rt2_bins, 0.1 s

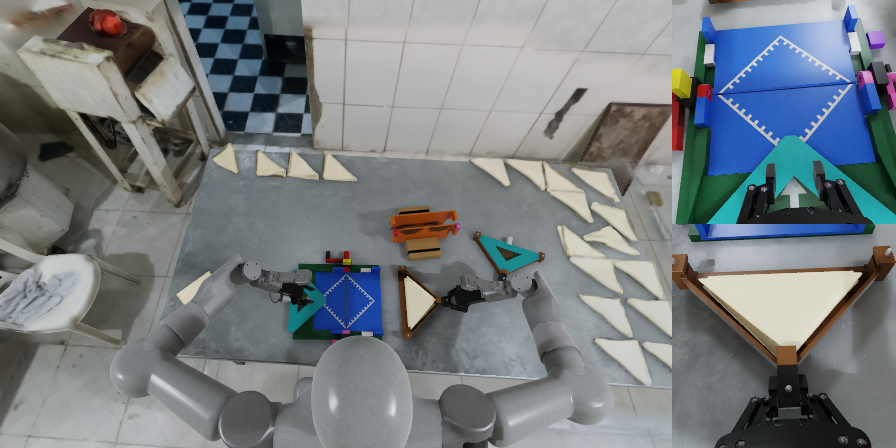R 370 -342 28, 1 76 -65, 100 -3 -1, 18. L 385 130 70, -3 -70 -72, -100 5 -1, 36. Camera 14 45 1227, 49 -1 -87, -1 -100 0

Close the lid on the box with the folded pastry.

0 128 128 128 128 128 128 241 129 150 125 121 128 128 126
